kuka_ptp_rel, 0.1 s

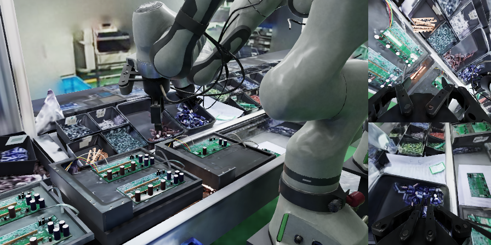R joints 36 44 -14 -90 -30 125 131, 666 -71 78, 17 -54 -83, -99 -9 -14, 11. L joints -26 -8 33 -150 -24 152 -18, 473 269 170, 23 -25 -94, 67 -66 34, 88. Camera -248 848 521, 68 -64 -36, -69 -73 0

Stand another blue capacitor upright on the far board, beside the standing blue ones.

R: PTP_REL {A1 -1.76, A2 -2.95, A3 1.42, A4 -3.97, A5 2.08, A6 2.90, A7 -1.76}
R: GRIP(0.0)
